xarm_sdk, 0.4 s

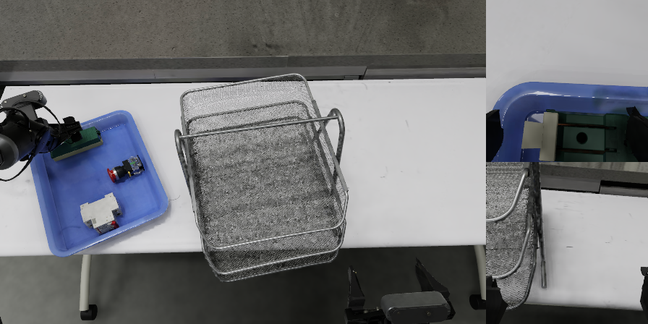R 174 -285 142, 96 2 -28, 4 -100 8, 100. L 505 383 57, 52 27 -81, 45 -89 -1, 88. Camera 10 -53 751, 53 0 -85, -1 -100 0
right.set_servo_cartesian([174.5, -285.4, 141.8, 164.0, -73.1, 17.8])
right.set_gripper_position(850)
left.set_servo_cartesian([505.2, 383.1, 57.1, -179.0, -35.8, 26.3])
left.set_gripper_position(753)

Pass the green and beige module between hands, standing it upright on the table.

right.set_servo_cartesian([174.5, -285.4, 145.0, 164.0, -73.1, 17.9])
right.set_gripper_position(612)
left.set_servo_cartesian([505.6, 382.9, 57.3, -179.2, -35.9, 26.5])
left.set_gripper_position(415)
